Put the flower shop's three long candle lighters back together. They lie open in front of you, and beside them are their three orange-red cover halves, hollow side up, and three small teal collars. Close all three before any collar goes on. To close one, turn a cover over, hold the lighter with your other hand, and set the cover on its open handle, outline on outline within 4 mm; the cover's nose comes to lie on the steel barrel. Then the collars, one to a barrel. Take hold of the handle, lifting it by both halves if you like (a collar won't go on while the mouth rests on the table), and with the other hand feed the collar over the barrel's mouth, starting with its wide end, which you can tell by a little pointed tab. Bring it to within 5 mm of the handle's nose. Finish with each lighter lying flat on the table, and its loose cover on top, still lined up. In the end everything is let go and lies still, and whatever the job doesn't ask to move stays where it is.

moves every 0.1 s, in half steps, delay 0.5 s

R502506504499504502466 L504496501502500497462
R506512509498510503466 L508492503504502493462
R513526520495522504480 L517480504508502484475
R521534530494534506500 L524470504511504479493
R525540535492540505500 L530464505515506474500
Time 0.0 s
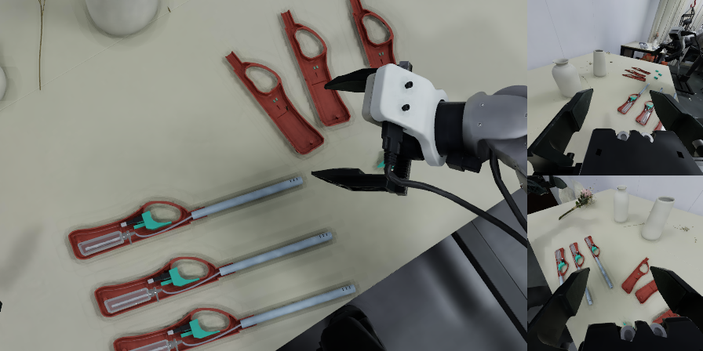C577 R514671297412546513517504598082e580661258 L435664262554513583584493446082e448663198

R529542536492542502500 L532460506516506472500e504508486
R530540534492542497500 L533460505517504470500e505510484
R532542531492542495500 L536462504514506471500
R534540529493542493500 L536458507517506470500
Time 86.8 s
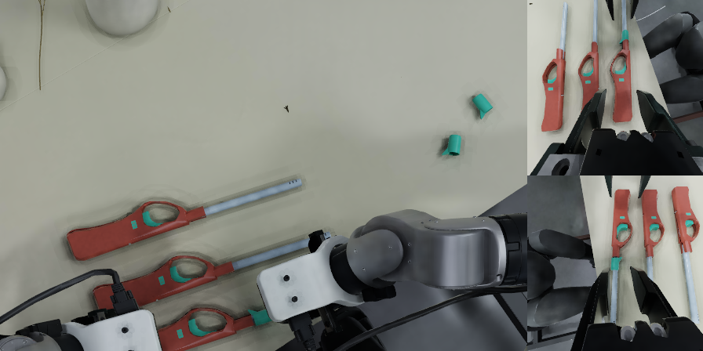C577 R503697257439575475462500592025e573657266 L474697248557580519527503404043e444652195

R533498545528462487500 L493500510
R533498545528462487500 L493500510
R535498545528462487500 L493500510497498501500
R536498547529462485500 L492500512
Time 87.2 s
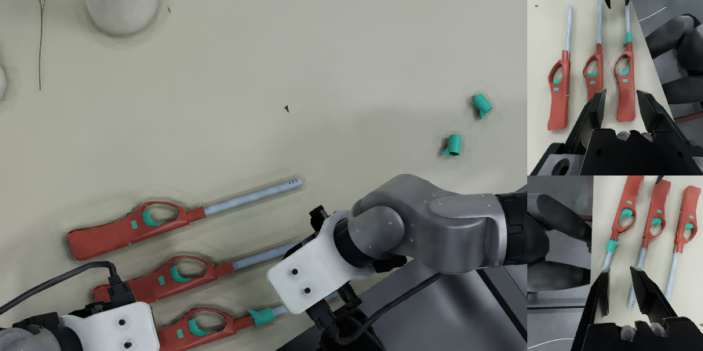C577 R508696263450583474442491581025e573650269 L474696250557580519528503404043e444652196

R538498548527460484500 L492502512
R538498551527460484500 L492502512
R541498551529462485500 L493500510499500502500
R543498552529462485500 L493500510
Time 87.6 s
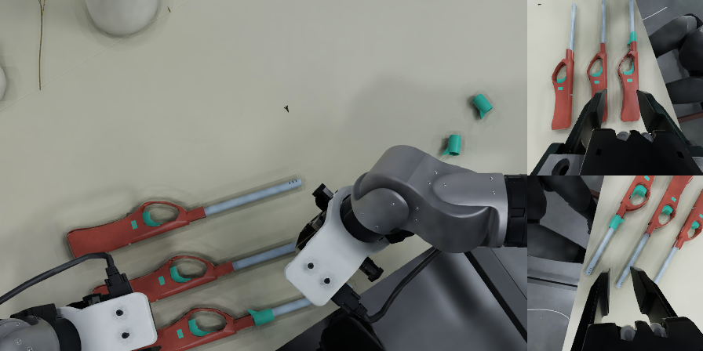C577 R514696269463590477425486564025e574646270 L473696252557580519528502404043e444652198

R544498553529462485500 L493500510
R543496554526460486500 L492500512501498503500
R548496555527460484500 L494500513
R548498555527462484500 L494500513
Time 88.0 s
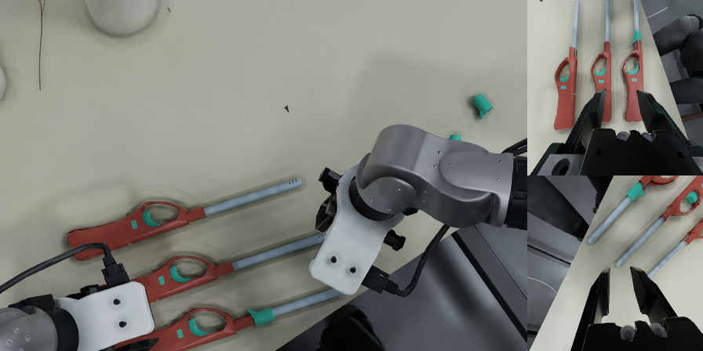C577 R520696276476596483411485543025e574643270 L472696254557580518529501404043e444653200

R551498557527462484500 L492500512
R553498558526462486500 L492500512
R556498560526462486500 L494500513499500502500
R559498560526462486500 L494502513
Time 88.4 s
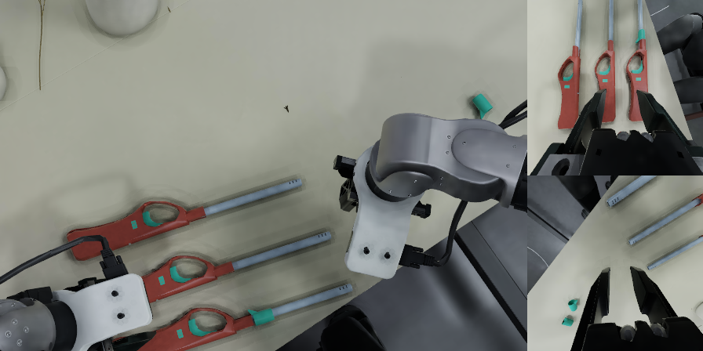C577 R526696283486599492403488522025e574641270 L472697256556581518529501404043e445653201

R565500561525460483500 L493502510
R568500564525460483500 L493502510
R572500566525462483500 L493500510499498502500
R571500563523466484500 L493500510
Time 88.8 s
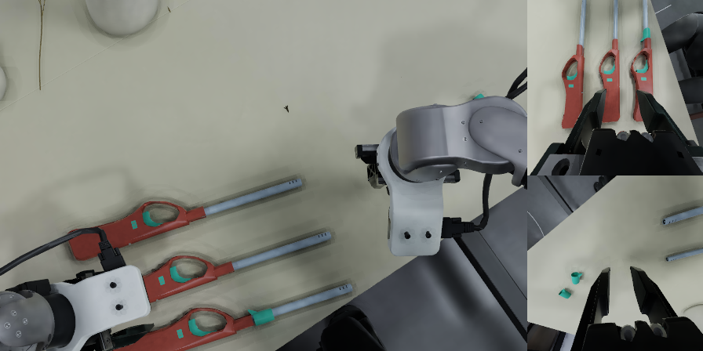C577 R536697292496600506400496494025e575639269 L471697258556581519530501405043e445654203

R557498549518476488500 L495500508
R549496542514482490500 L496500507
R544496538513484492500 L496498507
R543496537513486492500 L496498507
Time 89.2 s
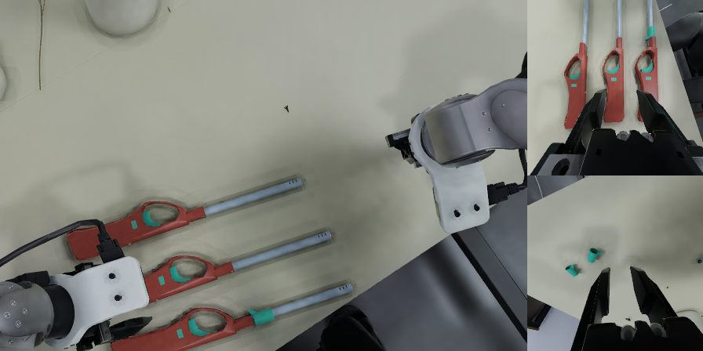C577 R545698301500598519405506470025e576637269 L470698259555581518531500405043e446654205

R539496532512490493500 L497498505
R534494529510492495500 L497498505
R527494525509494494500 L498496503
R526494522509496494500 L499496504
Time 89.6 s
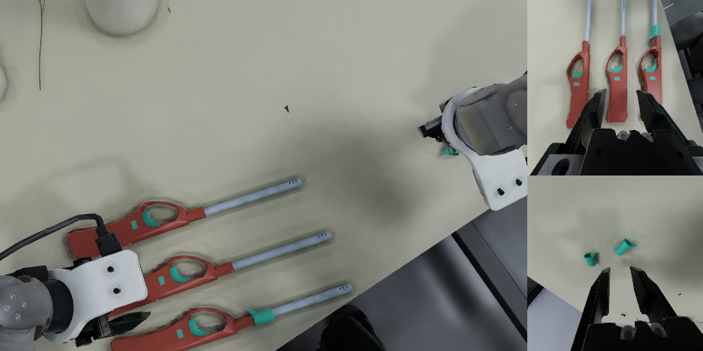C577 R553699308501596527412514455025e577636268 L469698261555582518532500405043e446654207

R526494519508498495500 L499496504
R525494521507498497500 L498496503
R525494521508496495500 L498498503
R524494518506498494500
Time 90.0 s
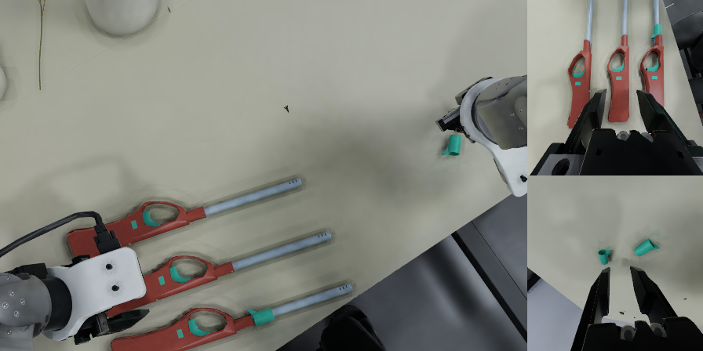C577 R557700311501595531416517449025e578636267 L469699261555582518532500405043e446654207

R517494514505500496500
R515492510 Le497490501
R512492510 Le497490501
R511492509
